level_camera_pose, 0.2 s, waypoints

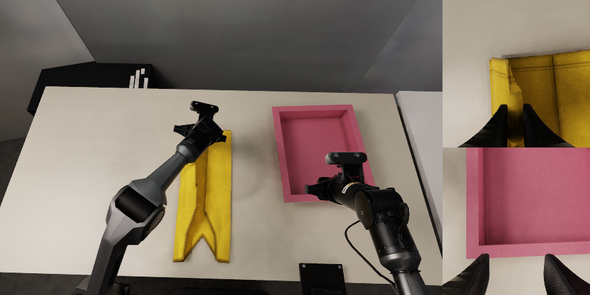R 280 674 215, 2 89 45, 100 -1 -3, 44. L -79 802 429, -21 89 41, 96 27 -9, 12. Camera 887, 0 90 43, 100 0 0
R570668304502589545600499497044 L480701357479589541596527491012

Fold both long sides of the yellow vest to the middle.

R570669304502589545600499497045 L480700358480589541596526491000
